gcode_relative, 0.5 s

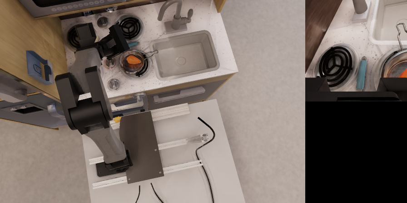R 460 -64 85, 43 -67 -60, -90 -24 -37, 26. Camera 24 -116 901, 21 -4 -98, -20 -98 0

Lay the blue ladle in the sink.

G91 G1 X0.0 Y0.4 Z-0.1 A0.2 B0.0 C0.1 S27.0
